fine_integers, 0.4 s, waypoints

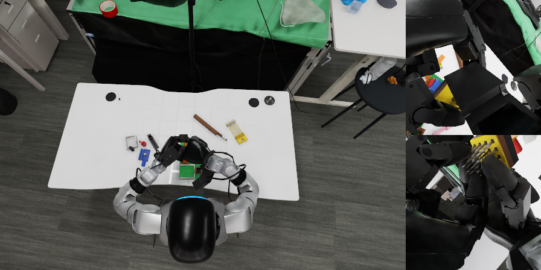R 267 3 221, 57 0 -82, 16 98 12, 21, tips 4 71 132, 3 100 128, -42 45 65. L 268 11 211, -8 -88 -46, -98 16 -13, 33, tips 13 -64 127, 12 -105 132, -36 -43 61. Camera -3 -33 1091, 36 0 -93, -2 -100 0
26745,312,22077,2550,25213,838,2084,439,7150,13247,269,10038,12756,-4240,4531,6457,26814,1057,21139,13597,-17353,9732,3277,1330,-6395,12701,1191,-10463,13228,-3630,-4271,6053

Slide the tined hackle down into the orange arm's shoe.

26480,178,23757,2506,25206,906,2770,445,7195,13235,281,9992,12742,-4240,4531,6455,26848,1087,21248,13587,-17342,9771,0,1330,-6395,12701,1189,-10471,13230,-3630,-4272,6047
